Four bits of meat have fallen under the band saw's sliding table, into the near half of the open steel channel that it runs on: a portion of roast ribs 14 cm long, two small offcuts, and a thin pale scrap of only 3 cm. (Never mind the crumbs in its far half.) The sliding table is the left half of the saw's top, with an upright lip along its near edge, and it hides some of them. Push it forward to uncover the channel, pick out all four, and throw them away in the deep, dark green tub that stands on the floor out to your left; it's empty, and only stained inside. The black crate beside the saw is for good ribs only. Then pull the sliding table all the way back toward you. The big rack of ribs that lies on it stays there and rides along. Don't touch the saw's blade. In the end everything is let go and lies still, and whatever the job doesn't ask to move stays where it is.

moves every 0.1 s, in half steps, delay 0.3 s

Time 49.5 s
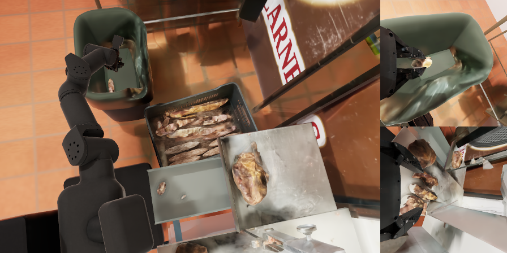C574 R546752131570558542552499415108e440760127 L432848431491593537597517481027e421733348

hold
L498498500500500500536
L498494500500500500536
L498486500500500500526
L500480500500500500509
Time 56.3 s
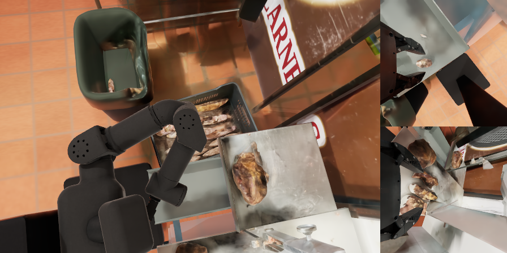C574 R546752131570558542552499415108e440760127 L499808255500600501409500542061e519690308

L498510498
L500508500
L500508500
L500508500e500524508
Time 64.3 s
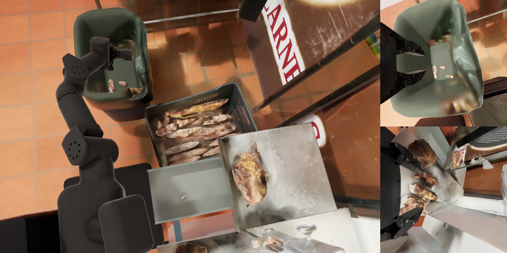C574 R546752131570558542552499415108e440760127 L426845429493598521496520402051e419732347

L598470509496516490500e516484513
L698434509493536480500e531468525
L787396488489556472500e549450534
L838362445487572470500e565438538
L712410453493546482500e541462521
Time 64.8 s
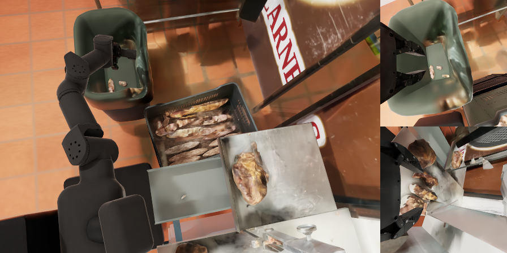C574 R546752131570558542552499415108e440760127 L440841430499598518489518402051e422730349

L713396411492556486500e549460520
L768356323486586490500e575442523
L717380369492566486500e561456516
L664396333494568494500e562462510
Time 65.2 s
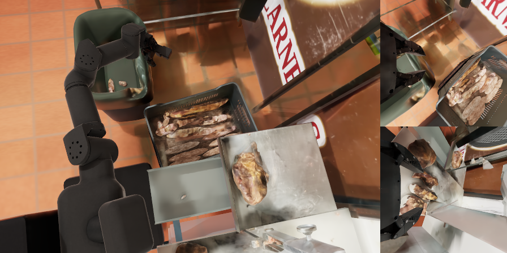C574 R546752131570558542552499415108e440760127 L493819420521598506454515413051e432720355

L661374247494596504500e584448507
L633394308496574496500e568460504
L570416322500566500500e558466498
L544408263504590510500e576460491
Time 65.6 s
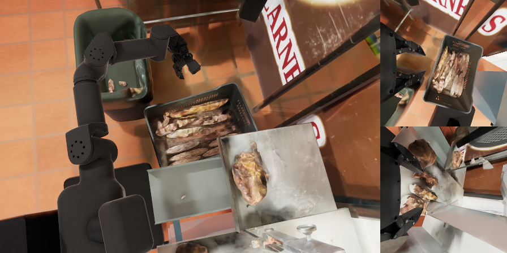C574 R546752131570558542552499415108e440760127 L536794384522596486415512450051e445711358

L535394233508604506500e593456485
L493430298510584506500e573468482
L477456357510562506500e555478484
L483474419508538502500e532488489
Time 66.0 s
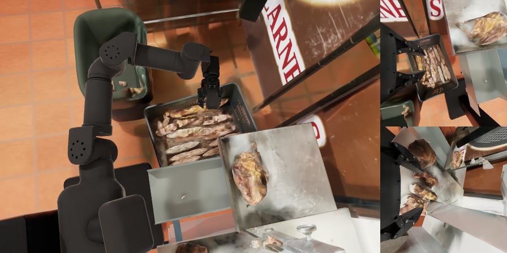C574 R546752131570558542552499415108e440760127 L552772338507597476401509509051e461702357

L493490472504514500500e512496496
L498500496
L498502502
hold
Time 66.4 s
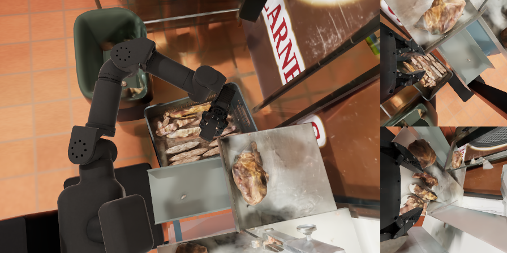C574 R546752131570558542552499415108e440760127 L549764312496598481411505546051e471697355

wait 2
L502506488500502500500e508498496
L508520454502506502500e530494489
L511542410504512502500e559488476
L502566372506518502500e581484463
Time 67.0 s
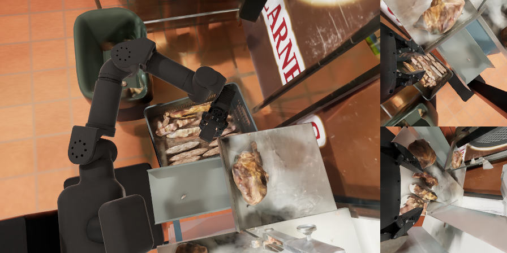C574 R546752131570558542552499415108e440760127 L549764311496598482411505546051e474697354

L487586349510522502500e598484447
L465600341512526500500e608488432
L443606344512530500500e607494418
L423606359514530498500e601500407
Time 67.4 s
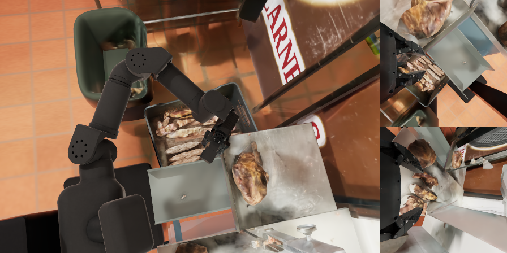C574 R546752131570558542552499415108e440760127 L551774291495599486416503553051e485695348

L410600379512530496500e591504403
L405586403510532494500e573508406
L416568431508528494500e557510416
L432550454506522496500e538510435
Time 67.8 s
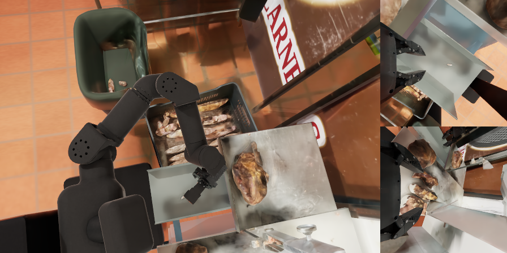C574 R546752131570558542552499415108e440760127 L541794260496600495428501569051e506693332

L457530477504512498500e521506461
L480512491e509502484
L496502500
hold
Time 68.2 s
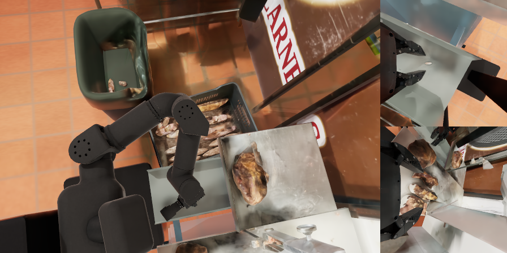C574 R546752131570558542552499415108e440760127 L525807246500600500441500581051e517695316

hold
hold
L500504502500500500486
L500506502500500500486
L500508500500502500490
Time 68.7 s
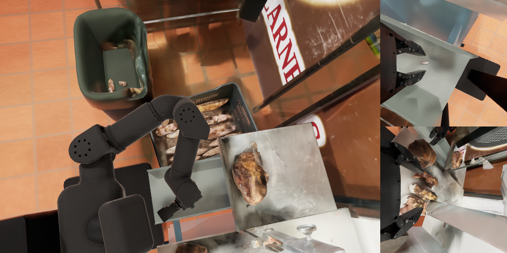C574 R546752131570558542552499415108e440760127 L525807246500600501441500581051e518695315

L502508500
L500508500
L500508500
L500508500
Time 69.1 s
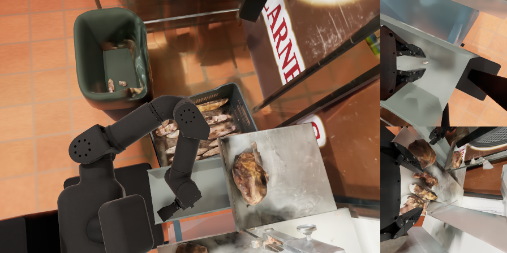C574 R546752131570558542552499415108e440760127 L525808246500600501442500581039e518696314

L502508500e500518504
L502508498e500518506
L500508498
L502506498
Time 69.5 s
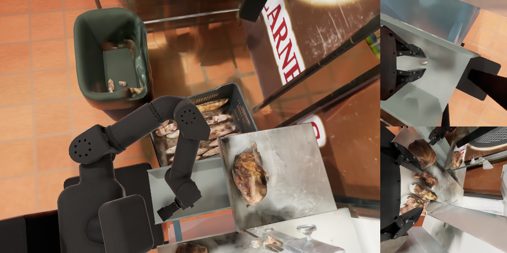C574 R546752131570558542552499415108e440760127 L525810246501600501443500582038e518697314

L502506500
L502506500
L502508500
L502506500
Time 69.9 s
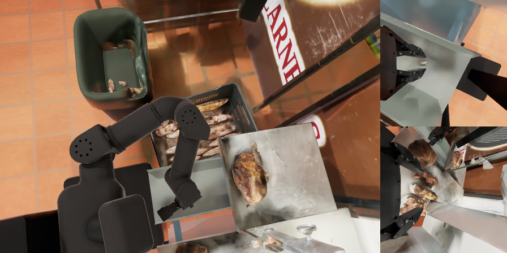C574 R546752131570558542552499415108e440760127 L525811246500600501442500582038e518699315

L502506502
L502508502
L500500500
hold
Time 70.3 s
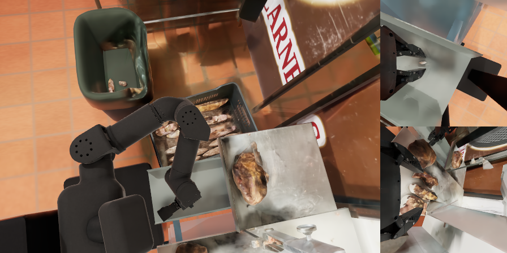C574 R546752131570558542552499415108e440760127 L525812246500600501442500582038e518700314

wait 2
L500498500
hold
L500498500500500500461
L500498500500500500461
L500500500500500500473
L502502500500500500492
L502502500500500500493
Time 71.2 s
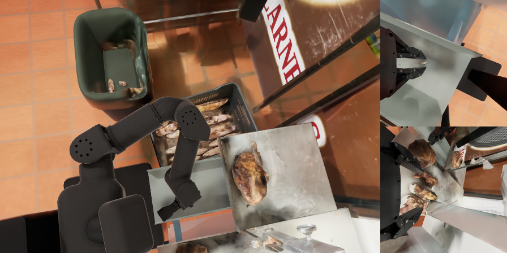C574 R546752131570558542552499415108e440760127 L524812246500600501442500582008e518699314

L500502500500500500493
L500494500
L502486500
L502486500
L502492500
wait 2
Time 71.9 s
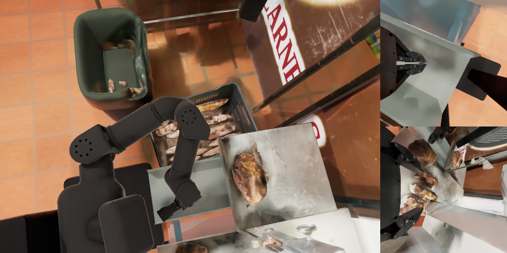C574 R546752131570558542552499415108e440760127 L524811246500600501442499582008e518699315

hold
L507460522
L513422542
L524416567490488504493
L521428587482480511493
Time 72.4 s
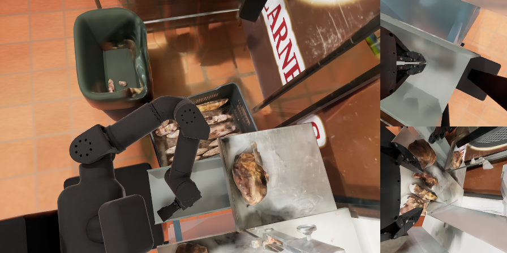C574 R546752131570558542552499415108e440760127 L524809247500600501442499582008e516697317

L523436601479476515493
L525436601477474515493
L527436599480474513493
L527436599480474513493
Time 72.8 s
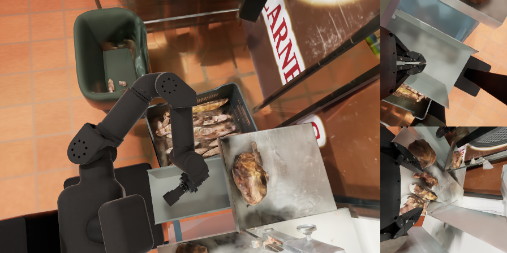C574 R546752131570558542552499415108e440760127 L527792264491599490434502575008e498690337

L525436597478474513493
L527436599477474515493
L527436599479476515493
L529436601480476513493
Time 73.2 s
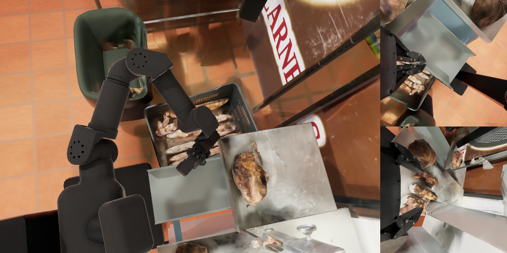C574 R546752131570558542552499415108e440760127 L530780281484595474423504564008e479693351

L520462559488484506493
L511492520498494500493
hold
hold
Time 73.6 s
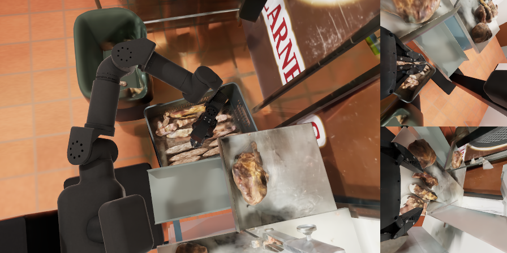C574 R546752131570558542552499415108e440760127 L534767300479588458414503550008e469696355

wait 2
L511508518500492498493e492504502
L536530571502466494493e472516509
L555566650506434488493e441532516
L548600734510408486493e417548517
L504634808518392489493e402562513
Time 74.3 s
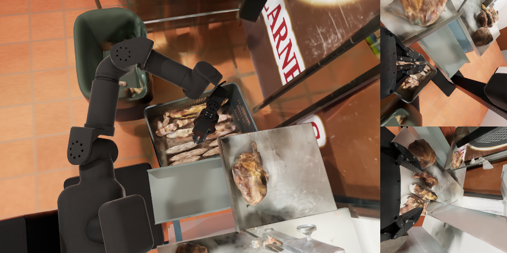C574 R546752131570558542552499415108e440760127 L537768304483588456411505544008e467698356

L481590699512432496493e438540504
L421610715516428501493e432546498
L344660809532402499493e404568489
L344632723520428509493e428550490
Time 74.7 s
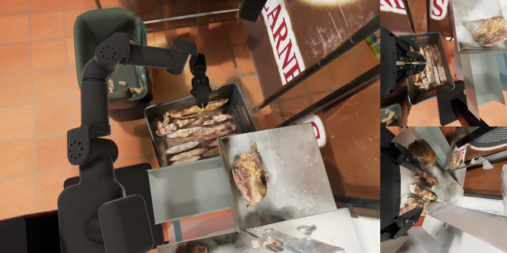C574 R546752131570558542552499415108e440760127 L544788351517592465402513485008e451707358

L298634685522434513493e435558480
L366580630520456507493e456538487
L255626632519442521493e439552474
L195632638533438525493e431562464
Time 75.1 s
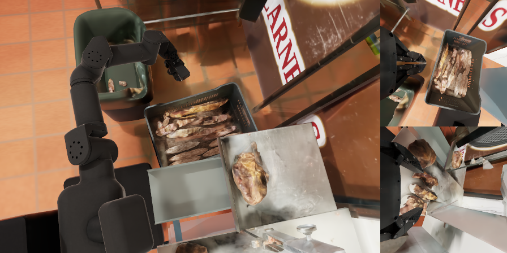C574 R546752131570558542552499415108e440760127 L519813399528596494422519440008e437717356

L249608578517454525493e447546470
L301574529513468520493e463536473
L297562533521470521493e463536471
L306562503511474522493e467532473
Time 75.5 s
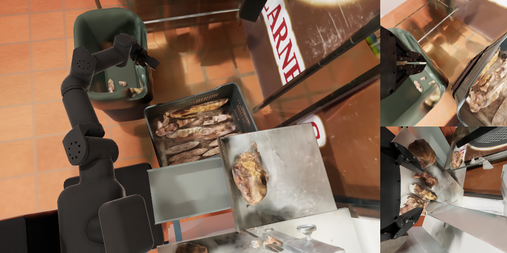C574 R546752131570558542552499415108e440760127 L468837426511597521448523418008e425728351

L430522498504492510493e488512490
L490502502
hold
hold
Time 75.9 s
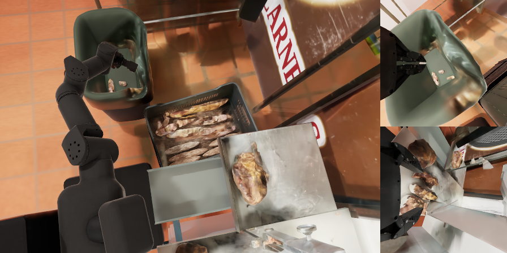C574 R546752131570558542552499415108e440760127 L434848431494595531460526412008e418734346

hold
L500498498500500500524
L500496498500500500524
L498488500500500500519
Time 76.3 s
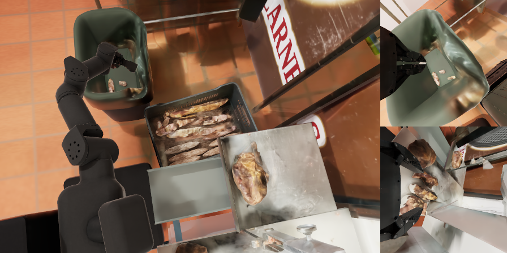C574 R546752131570558542552499415108e440760127 L434848431494595531460526412008e418734346

L498480500500500500507
L528448505
L558418512
L590414515496488502500
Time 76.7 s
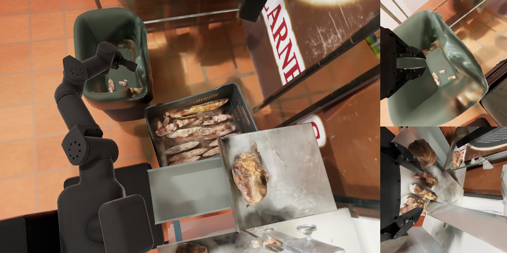C574 R546752131570558542552499415108e440760127 L434846431494595531460526412029e417732346

L596428509490474506500
L572458506494486502500
L528486505
L492504498
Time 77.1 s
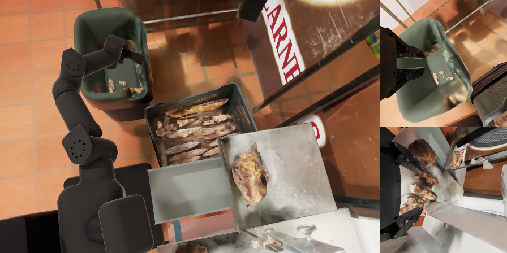C574 R546752131570558542552499415108e440760127 L445832432489596527467522408030e418725349

hold
hold
hold
hold
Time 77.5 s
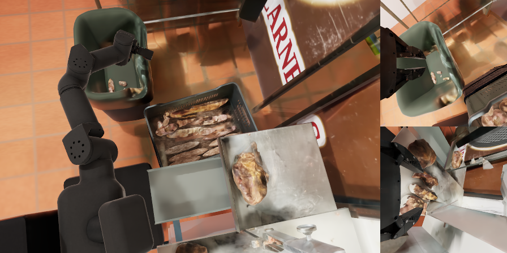C574 R546752131570558542552499415108e440760127 L451829433488596525470521407030e424724352

L520494501e506496502
L570482500500504492500e522488511
L640462495499512484500e541476517
L701440483497518478500e561464524
L750420458495524474500e581454525
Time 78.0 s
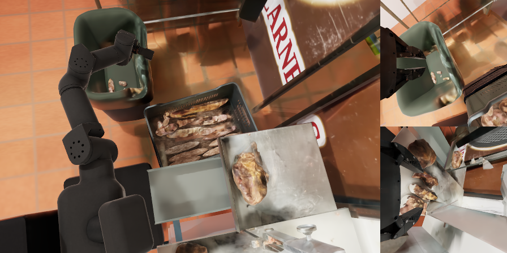C574 R546752131570558542552499415108e440760127 L457828433490596525470521407030e427722353

L781402425493530472500e595444521
L792390382489534474500e608434514
L782388335485538477500e616428504
L660430395492522488500e568454498
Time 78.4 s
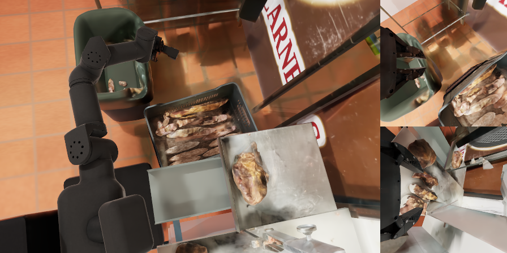C574 R546752131570558542552499415108e440760127 L498815426508597521461523411030e439715357

L640430377492524492500e568452490
L667420297484532493500e597434477
L631430344490528494500e571450480
L591442345492526498500e563452474
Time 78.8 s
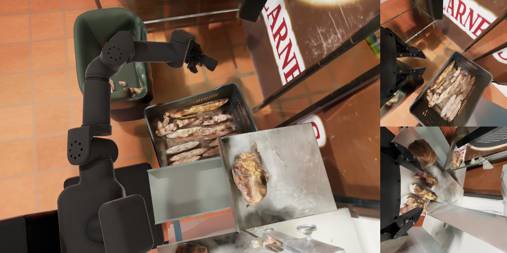C574 R546752131570558542552499415108e440760127 L544796399525597509447521418030e459703358

L585444283486530504500e583438457
L585430233486542506500e596426439
L538452267490536512500e582436437
L507470300494530514500e568446438
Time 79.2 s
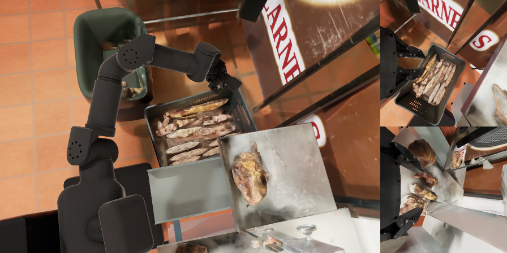C574 R546752131570558542552499415108e440760127 L570783361527596494432515428030e474692352

L489480342498524512500e550458446
L484488385500518510500e535470457
L488494436500510506500e519482475
L495498476e506492490
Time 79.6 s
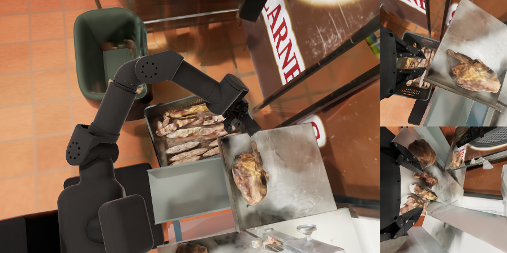C574 R546752131570558542552499415108e440760127 L577774315516597481416503446030e491680340

hold
hold
hold
hold
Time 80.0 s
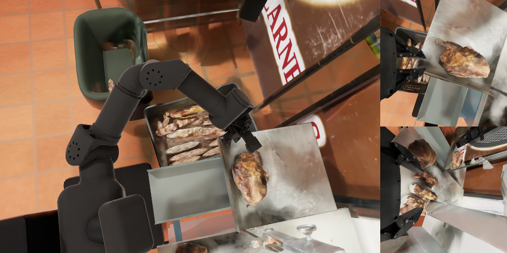C574 R546752131570558542552499415108e440760127 L575773302511597479413500451030e495676335

L500512500502498500469
L502524502502494502469
L500532500502494504480
L504532500504494504500
L504530498504494504500
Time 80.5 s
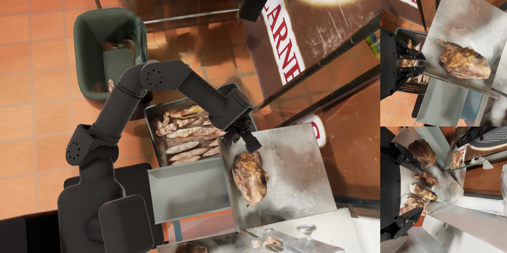C574 R546752131570558542552499415108e440760127 L575774303512597480413500450011e495676335

L502530498504494502500
L502530500504494502500
L502522498502494504500
L490510496
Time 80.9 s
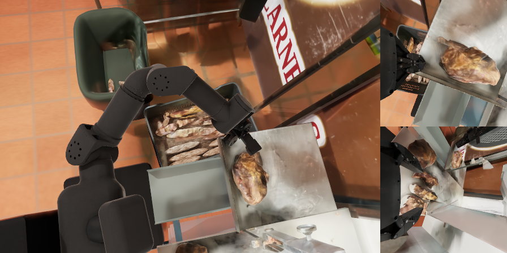C574 R546752131570558542552499415108e440760127 L575780303510598484416500446000e499679333

L478504495
L472500493
L470498493500498502500
L462502491
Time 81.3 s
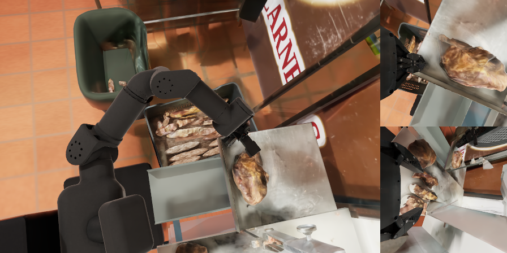C574 R546752131570558542552499415108e440760127 L574784303509599486418499443000e501680332

L458506489500498504500
L460504489
L466504491
L468504491500498504500
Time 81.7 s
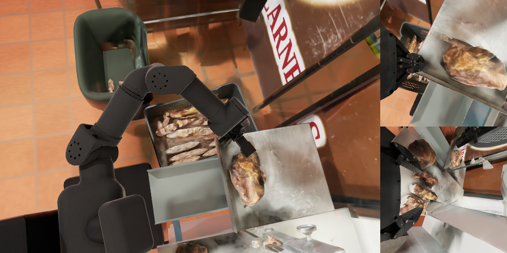C574 R546752131570558542552499415108e440760127 L570783302510599487418501442000e498679334

L468502491
L464502491
L462502491500498504500
L460502489
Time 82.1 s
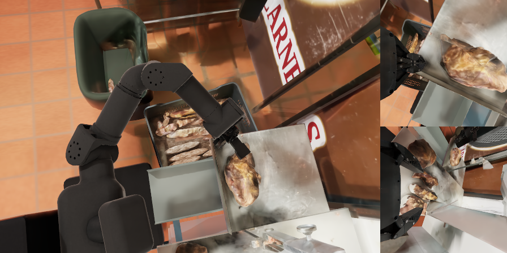C574 R546752131570558542552499415108e440760127 L564784301510599488419501441000e495678336

L462502489
L464502489
L470502491500498504500
L468502491
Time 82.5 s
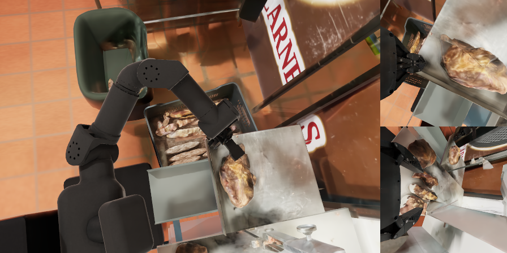C574 R546752131570558542552499415108e440760127 L558784300509599489420501440000e492678338

L466502491
L462502489
L460504489500498504500
L460504491
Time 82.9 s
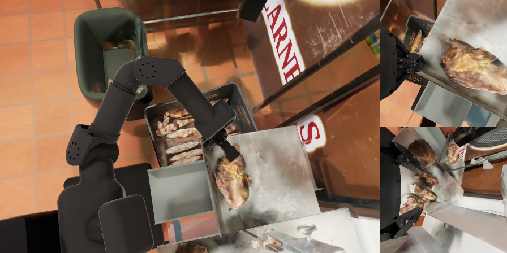C574 R546752131570558542552499415108e440760127 L553784299509599489421501439000e490677340

L460504491500498504500
L462502491
L466502491
L466504493500498504500
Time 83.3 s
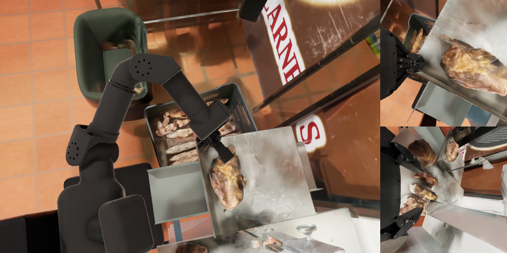C574 R546752131570558542552499415108e440760127 L547784298509599490421501438000e487677341

L464504493
L462504493
L458504491500498506500
L458504491500498506500
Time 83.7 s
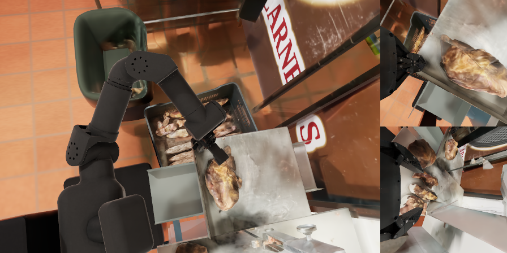C574 R546752131570558542552499415108e440760127 L542783297509599491422501437000e485677343

L458504491
L460504493500498504500
L466504495
L466504493
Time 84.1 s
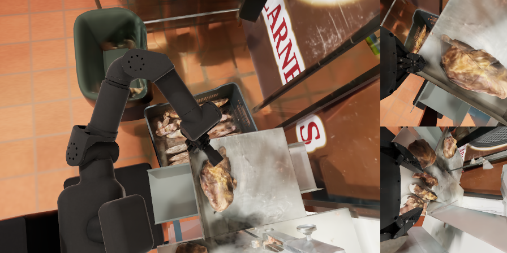C574 R546752131570558542552499415108e440760127 L536783296508599491423501436000e483677344

L464504493500498504500
L460504493
L458504493
L456504491500498506500
